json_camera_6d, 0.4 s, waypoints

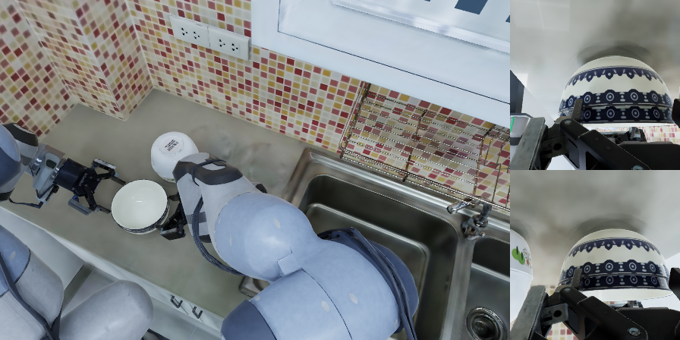R -246 118 969, -76 16 63, -25 82 -52, 88. L -383 79 993, 77 49 41, 26 -83 50, 88. Camera 962, 0 -53 -85
{"right": {"position": [-0.246, 0.118, 0.969], "rotation": [0.599, 0.548, 0.584, -0.248, 0.820, -0.515], "gripper": 0.088}, "left": {"position": [-0.383, 0.079, 0.993], "rotation": [-0.583, 0.280, 0.763, 0.257, -0.827, 0.500], "gripper": 0.088}}

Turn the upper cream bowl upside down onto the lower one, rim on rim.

{"right": {"position": [-0.268, 0.113, 0.974], "rotation": [0.583, 0.549, 0.598, -0.245, 0.821, -0.515], "gripper": 0.088}, "left": {"position": [-0.365, 0.089, 0.989], "rotation": [-0.574, 0.300, 0.762, 0.260, -0.815, 0.517], "gripper": 0.088}}
